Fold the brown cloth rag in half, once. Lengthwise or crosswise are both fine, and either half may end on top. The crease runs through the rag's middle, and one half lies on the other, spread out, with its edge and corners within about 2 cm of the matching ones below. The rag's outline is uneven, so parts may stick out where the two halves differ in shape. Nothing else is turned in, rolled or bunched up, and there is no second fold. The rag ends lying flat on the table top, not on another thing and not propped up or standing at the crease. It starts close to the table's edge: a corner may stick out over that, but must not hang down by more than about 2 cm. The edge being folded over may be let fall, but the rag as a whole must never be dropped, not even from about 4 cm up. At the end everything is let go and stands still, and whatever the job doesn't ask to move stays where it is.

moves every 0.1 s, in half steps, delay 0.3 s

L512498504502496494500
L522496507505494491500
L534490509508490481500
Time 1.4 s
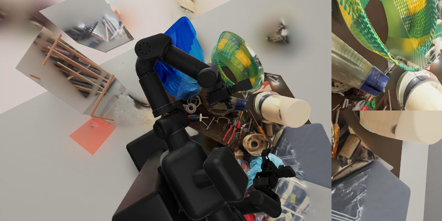C584 R669748209567558547558499419108e576739133 L590718296551584519533501406109e486658324

L546484513511488470500
L544476512511488460500
L540470514510488452500
L524466509508492448500
L512466504507496447500
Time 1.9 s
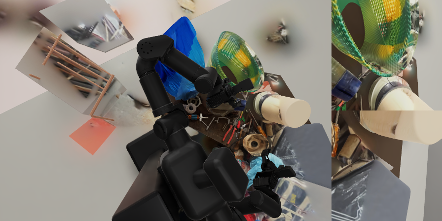C584 R669748209567558547558499419108e576739133 L601712300567567532542501409109e484663323

L499462502505500445500
L487464500504502447500
L464462497502502446500
L449462493499504446500
L412472482493508454500
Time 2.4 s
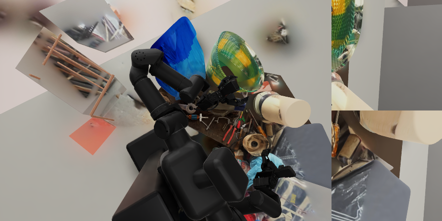C584 R669748209567558547558499419108e576739133 L605698303590521538541487410109e468682312

L387480472491510463500
L371502470486506482500e383404331
L370516464484508495500e414346358
L371528460482508506500
L373538461482506516500
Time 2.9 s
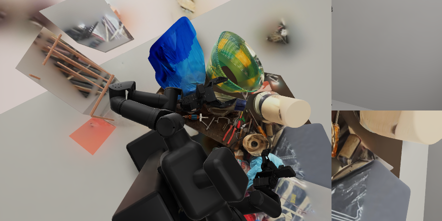C584 R669748209567558547558499419108e576739133 L583688296594484529524471407109e442686278

L377548459480506525500
L376558460477504533500e562284480
L379572463478502541500e581314513
L385582462477502545500
L390592469479500549500
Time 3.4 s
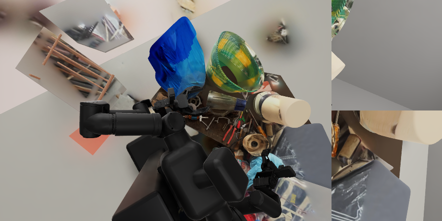C584 R669748209567558547558499419108e576739133 L556693286597494522519461410109e436647254

L393596474483498553500
L397598482490498551500
L401602490494500549500e522478520
L404602498501502544500e499502520
L406600502502506540500
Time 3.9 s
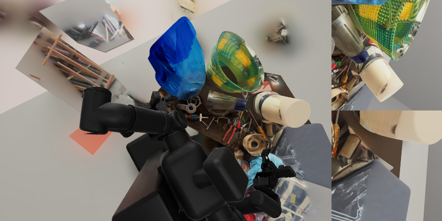C584 R669748209567558547558499419108e576739133 L528714278591536520535457416109e453617258

L409598512507506533500
L410598518511508531500
L413598523511508531500
L415596527511506531500
L427582524509504527500
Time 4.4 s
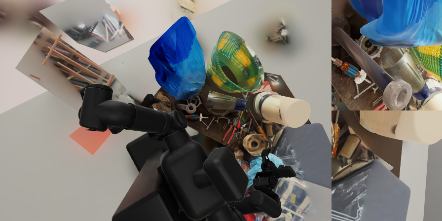C584 R669748209567558547558499419108e576739133 L501742279571568519546476414109e451619260

L437570522507502523500
L458550518503500515500
L473534512501500511500
L489516507
L498506503
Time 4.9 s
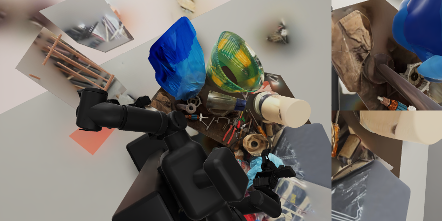C584 R669748209567558547558499419108e576739133 L484760284555581522547492412109e445627260

hold
hold
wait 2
L508506496501500498476
L516512492502502497476
L535524482504504495460
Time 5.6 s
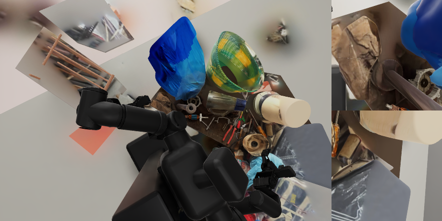C584 R669748209567558547558499419108e576739133 L482764285552583522547494412109e443630261

L547534476505506494467
L569546468506508489460
L581556465507508488467
L588562463507508488468
L588566463507510488481
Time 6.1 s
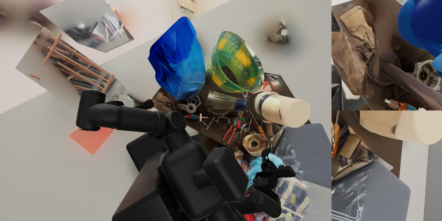C584 R669748209567558547558499419108e576739133 L489769281555580523543496410065e440637260

L586568466507510488490
L582570470507508488500
L569564481505504491500
L556558488502502494500e503588502
L535540494e504558508
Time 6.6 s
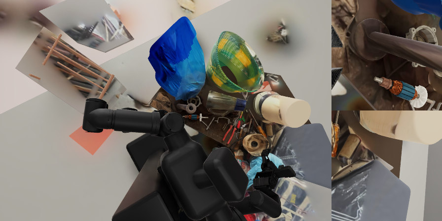C584 R669748209567558547558499419108e576739133 L508786273564574523535499406029e433661258

L520528498
L508514499
L503504500
hold
hold
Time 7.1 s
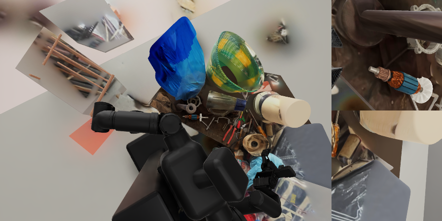C584 R669748209567558547558499419108e576739133 L518797271566571524534500406029e433678258

L500504497
L500506497
L501508498
L503508500
L501508498
L501508498
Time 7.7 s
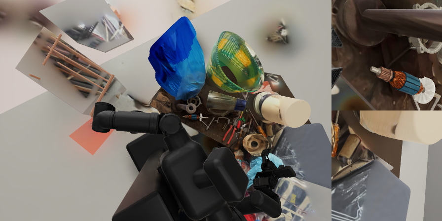C584 R669748209567558547558499419108e576739133 L518798271566571524534500406029e433679258

L501508498
L501508498
L501508498
L500500500
L500500500
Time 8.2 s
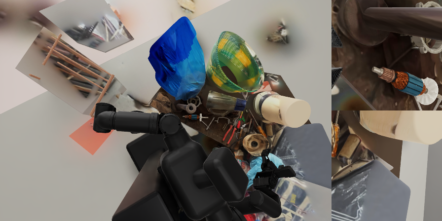C584 R669748209567558547558499419108e576739133 L518800271566571524534500406029e433681257

hold
hold
L498498499
L498494499
L498494499500500500471
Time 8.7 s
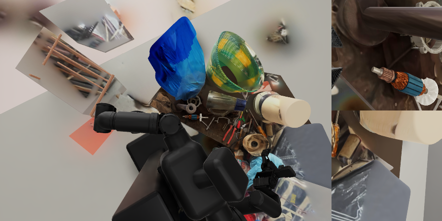C584 R669748209567558547558499419108e576739133 L519800271567571524534500406029e433682257

L500496500500500500471
L500498500500500500480
L500498500500500500491
L500500500500500500491
L500500500500500500491
hold
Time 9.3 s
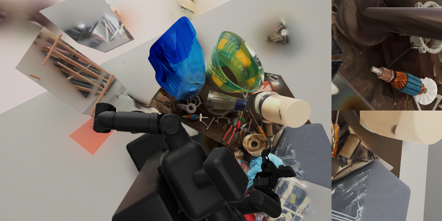C584 R669748209567558547558499419108e576739133 L518800271567571524534500406009e433681257

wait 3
L499490502503500492492
L498482503506500487491
L488472506507498475491
L484458510510496462491
L475454521504492465491
L476450530497490475491
L480448538489490481491
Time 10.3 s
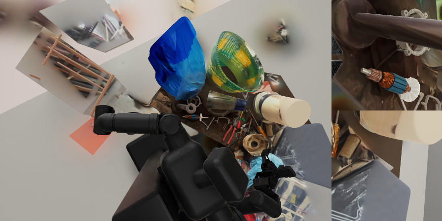C584 R669748209567558547558499419108e576739133 L518793272576559527534499406009e433681255

L477450538484492488491
L483464528488496493492
L489476517491498495492
L494490508
L499496502
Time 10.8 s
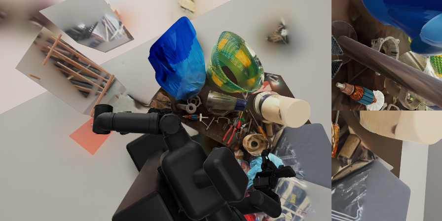C584 R669748209567558547558499419108e576739133 L513781281584545531541486410009e433680256

hold
hold
L498492506497502498492
L494486511492502497492
L486482530485500496492
L479478542481498495492
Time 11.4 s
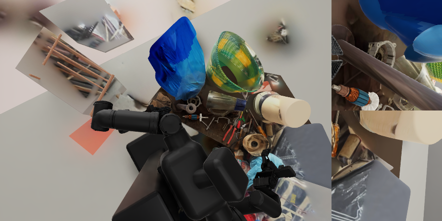C584 R669748209567558547558499419108e576739133 L512779283585545529541481411009e433676262

L474480556474500495492
L469486562469500494492
L469500568471500492492
L467512568472500493492
L468526566474500495492
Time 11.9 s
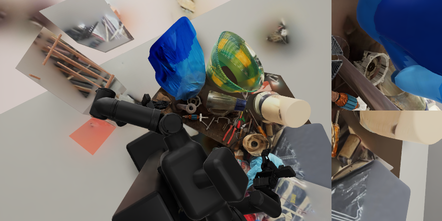C584 R669748209567558547558499419108e576739133 L507775293586545523541464416009e435672273

L469532565477500494492
L473544563479500494492
L477552561484500495492
L486554547490498497492
L489554537493498499492
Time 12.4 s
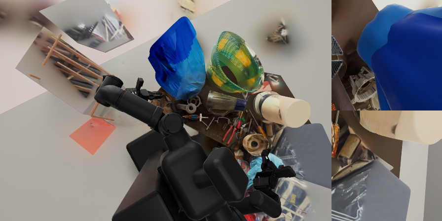C584 R669748209567558547558499419108e576739133 L498780310589544513539441429009e440673286

L495542522
L498530516499500502491
L499514504
L500504500
hold
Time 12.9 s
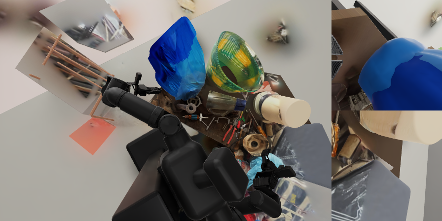C584 R669748209567558547558499419108e576739133 L495792319589544510539435434009e443684287

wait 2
L500500500500500500518
L500500500500500500518
L500500500500500500516
L500500500500500500507
hold
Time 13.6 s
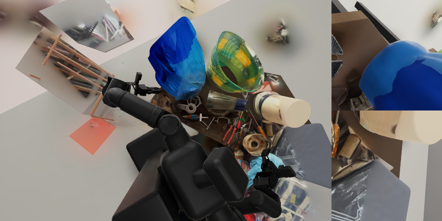C584 R669748209567558547558499419108e576739133 L495793319589544509539435434015e443685287

hold
hold
hold
hold
hold
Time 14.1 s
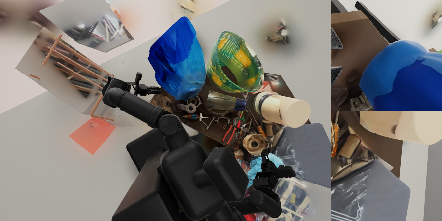C584 R669748209567558547558499419108e576739133 L495793319589544509539435434026e443685287

L496490499
L493480499
L481456488505502509522
L475438477509504517522
L464428451513510528539
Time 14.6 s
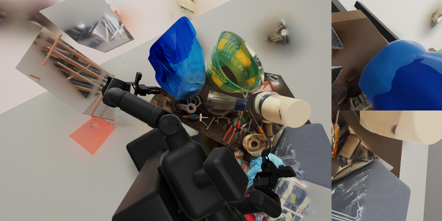C584 R669748209567558547558499419108e576739133 L494791319589544510539435435026e443680288

L461424436517514539528
L461428426519518543540
L461434426518520545528
L467446436515518540535
L477454446511516534524
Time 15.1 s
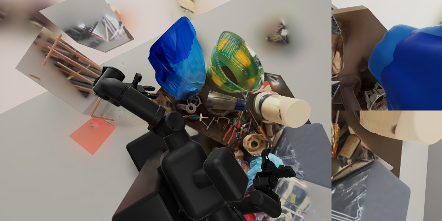C584 R669748209567558547558499419108e576739133 L488777311578562510546455424068e444659291

L484470462507510523515
L490478474506506515506
L494490488502504507500
L498496496
hold
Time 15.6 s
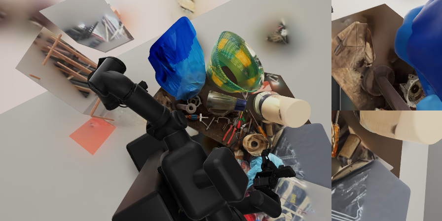C584 R669748209567558547558499419108e576739133 L482766297559580510545478413107e451635290

hold
hold
hold
hold
hold
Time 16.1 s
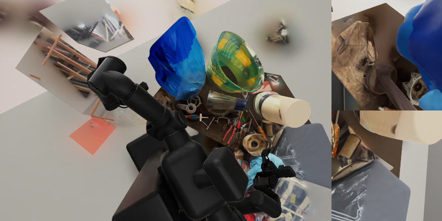C584 R669748209567558547558499419108e576739133 L482765296557581509544479413108e452633290

hold
hold
hold
hold
hold
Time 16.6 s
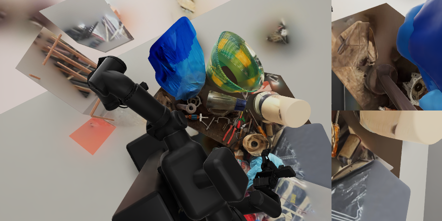C584 R669748209567558547558499419108e576739133 L482765296557582509544479413108e452633290

hold
hold
hold
hold
hold
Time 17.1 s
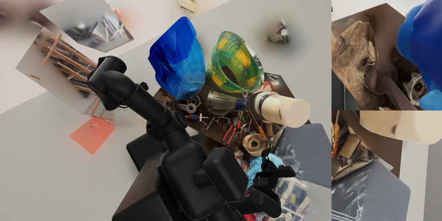C584 R669748209567558547558499419108e576739133 L482765296557582509544479413108e452633290

done
